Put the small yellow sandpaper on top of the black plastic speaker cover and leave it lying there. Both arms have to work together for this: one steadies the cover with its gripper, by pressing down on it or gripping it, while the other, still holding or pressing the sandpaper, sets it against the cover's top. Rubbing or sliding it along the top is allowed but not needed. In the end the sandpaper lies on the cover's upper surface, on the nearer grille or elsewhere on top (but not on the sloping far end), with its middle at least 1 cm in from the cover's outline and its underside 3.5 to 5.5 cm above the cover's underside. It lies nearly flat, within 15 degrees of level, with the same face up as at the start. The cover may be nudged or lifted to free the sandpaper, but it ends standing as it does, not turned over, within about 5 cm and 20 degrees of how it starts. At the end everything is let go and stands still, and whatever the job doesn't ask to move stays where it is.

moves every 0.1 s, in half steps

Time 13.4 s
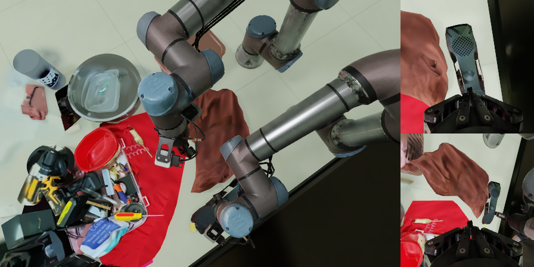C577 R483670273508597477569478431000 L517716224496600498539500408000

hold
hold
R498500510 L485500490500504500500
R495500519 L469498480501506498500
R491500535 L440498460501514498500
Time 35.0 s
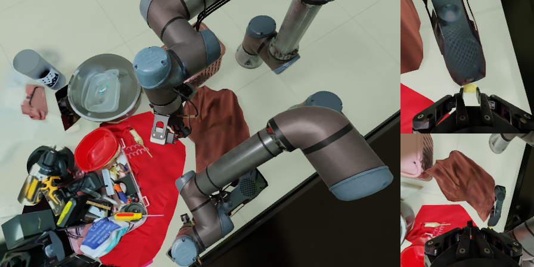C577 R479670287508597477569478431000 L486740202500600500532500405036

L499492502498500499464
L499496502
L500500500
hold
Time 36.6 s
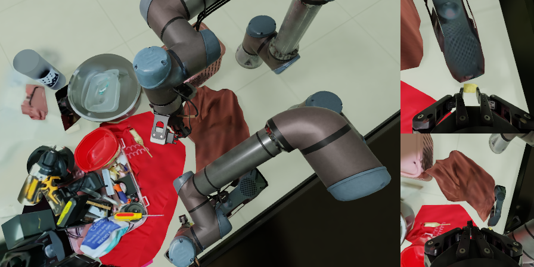C577 R479670287508597477569478431000 L485739201500600499532499405036

L485468488
L491450490
L513424505
L530398518
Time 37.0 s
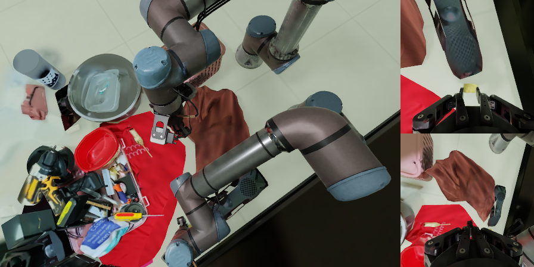C577 R479670287508597477569478431000 L484734200500600500532500405036

R500500483499498497500 L564388541500498504490
R498500465500498496500 L594390563500496504490
R500504425501494492500 L620408583500494506490
R504508393502492490500 L637426596500492506490
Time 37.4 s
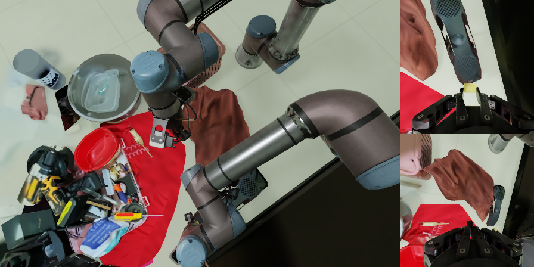C577 R479671283509597477569477431000 L493721207499600500533500406036

R513520351503490486500 L646448606498492506490
R523532319504488484500 L653464611498492506490
R538550301503488482500 L656482614498494506490
R552568293503488480500 L660494615497494507490
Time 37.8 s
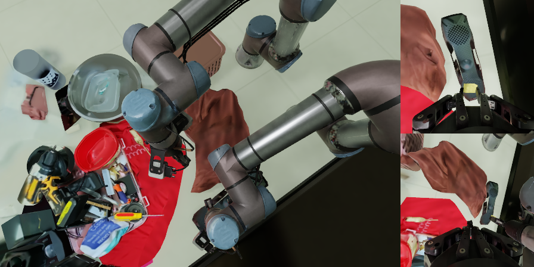C577 R481674264516596479570474434000 L511716220497600499536500407036

R571590300503486480500 L652506612497494507490
R586608310503486480500 L647516609497494507490
R600628330503486480500 L632526598498494506490
R611644347503486480500 L620532590500494506490
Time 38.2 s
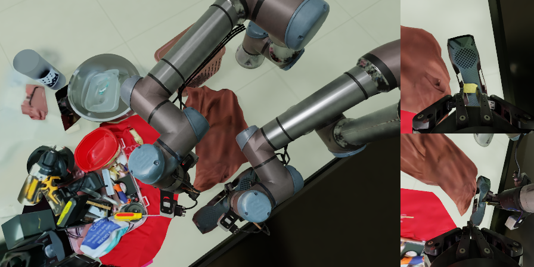C577 R490686241526595481572468438000 L529717233494600497538500407036

R614652372503486480500 L602534576500496504490
R613656391503486480500 L587536565
R606650416503488482500 L570536554
R598642432504488484500 L557534543
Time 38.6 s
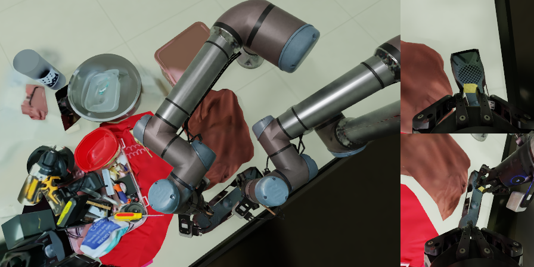C577 R504704227534593484572463441000 L540721241492600497539500408036

R583628450502492488500 L543530533
R572616463501494492500 L531526525
R557600474502496494500 L523520519
R545584483 L514516514
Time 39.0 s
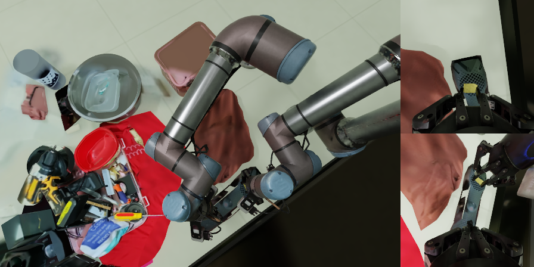C577 R512718222538591486572461443000 L545725244492600497539500408036

R532564489 L509512510
R524548492 L504506506
R515532495 L503504503
R510520497
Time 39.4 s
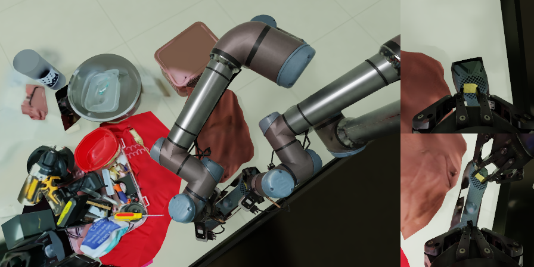C577 R515724220539591487573461444000 L546726245492600497539500408036

R507512498
R504508500
R504506501
R502504501
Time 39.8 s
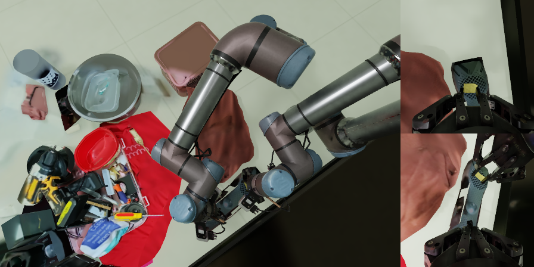C577 R516725220539591487573461443000 L546726245492600497539501408036

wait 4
R501502498 L501500498
R503504497 L501500496
R504504495 L501502496
R505504493 L502504494
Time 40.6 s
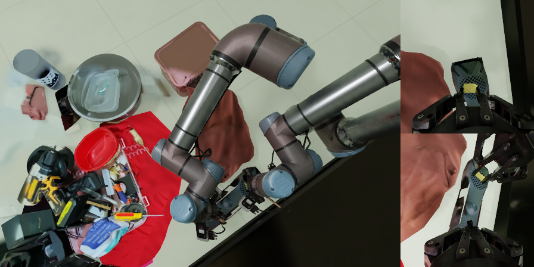C577 R516726220539591487572461443000 L546726245492600497539501408036

R505504493 L500506494
R505504493 L502508494
R505504493 L501508496
R504504495 L501508496
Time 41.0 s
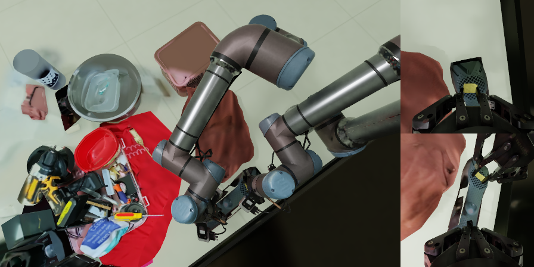C577 R517727220539591487572461443000 L546726244492600497539501408036

R504504495 L501508498
R501504496 L501508498
R501506496 L500508500
R503506497 L500508500
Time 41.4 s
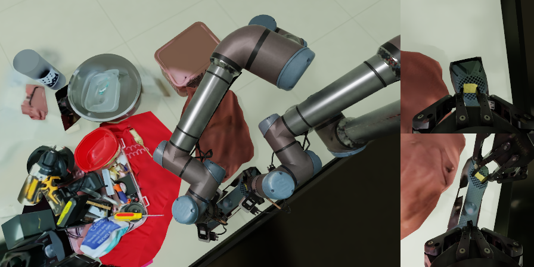C577 R517727219539591487572461443000 L546727244492600497539501408036

R503506497 L500508500
R503506497 L500510500
R503508499 L500510500
R503508499 L500510500
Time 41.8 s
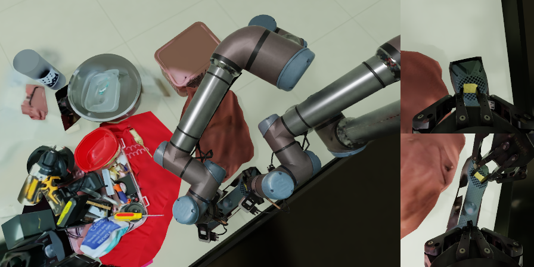C577 R518728219539591487573461443000 L546728244492600497539501408036

R502506501 L500510500
R502506501 L502508501
R502506501 L502506501
R502504501 L504506501
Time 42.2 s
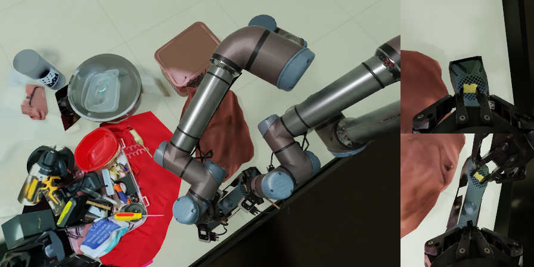C577 R518728219539591486572460444000 L546728244492600497539501408035

R501504503 L504504501
R501504503 L504504501
R501504503 L504504501
R501504503 L504504501
L503504503
R501502503 L503504503
L503504503
L504502501
L504502501
R501502503
R499500502
hold
L502502501500500500515
L502502501500500500515
L502502501500500500515
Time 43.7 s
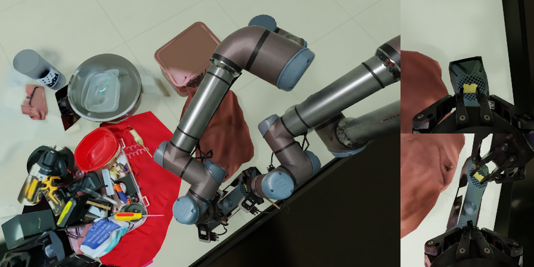C577 R518728219539591487572460443000 L546728244492600497539501408037

L502502501500500500515
L502502501500500500512
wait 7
L500498500
hold
R499494502 L499488502
R499488502 L499480502
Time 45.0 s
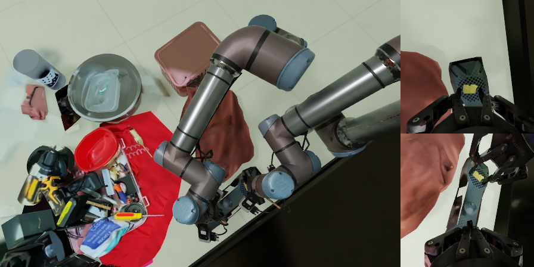C577 R518728219539591487572461443000 L546728244492600497539501408050

R494462504 L499454502
R490434505 L500430504
R473394509499500502540 L503400510
R456362514497500501540 L507376515
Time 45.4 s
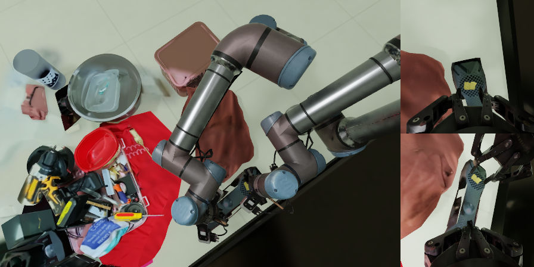C577 R517722220539591487572461443001 L546721245492600497539501408050

R437348521497500501540 L513360522500500500519
R422338526497500501540 L517352528498500499519
R419352529499500502540 L519362530498500499537
R419368527499500502540 L519376530498500499537
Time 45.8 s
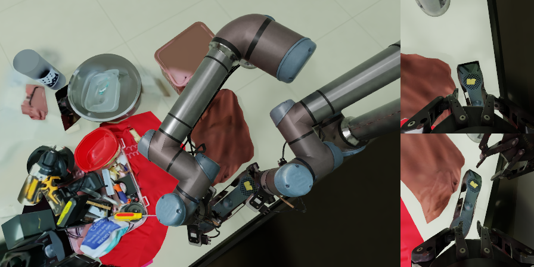C577 R509705222539591487572460443041 L548704248492600497539501408067

R433398524499500502540 L514404525500500500524
R448422519499500502540 L512428519500500500518
R465448513500502500533 L506454513
R478466509500502500517 L504472508
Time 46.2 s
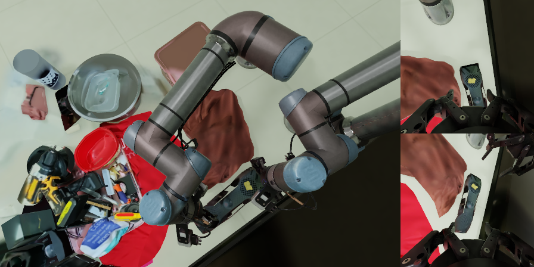C577 R503695224539591487572461443080 L550695250492600497539500408087

R487478506500500500508 L500484504
R492486504499500502507 L499492502
R495490502 L499496502
R496492500
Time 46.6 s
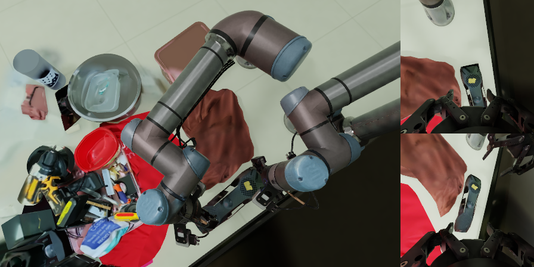C577 R502694225539591487572461443088 L550694251492600497539500408087

R496492500
R496492500
R497492501
R498492499
R498492499
R498494499
R498494499
R498494499
R498496499
R497496501
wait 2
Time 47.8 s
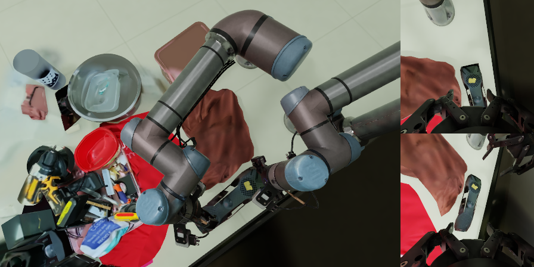C577 R501693225538591487573461443088 L550694251492600497539500408087

hold
hold
hold
hold
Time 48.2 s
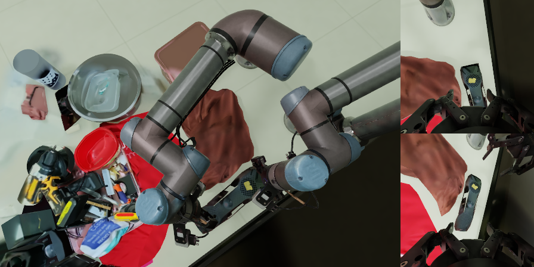C577 R501693225538591487573461443088 L550694251492600497539500408087

hold
hold
hold
hold
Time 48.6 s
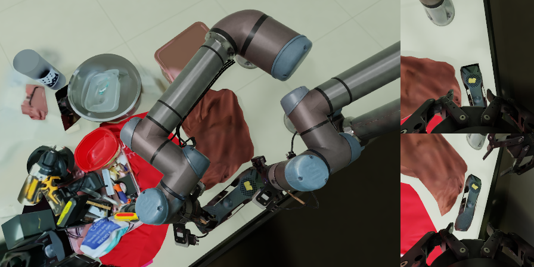C577 R501693225538591487573461443088 L550694251492600497539500408087

hold
hold
hold
hold
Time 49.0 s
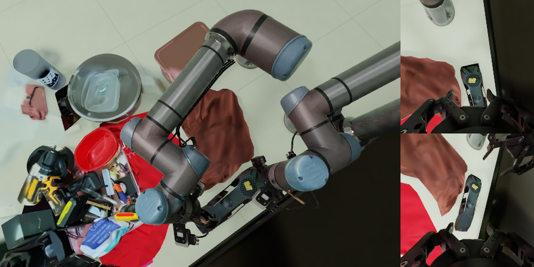C577 R501693225538591487573461443088 L550694251492600497539500408087

done
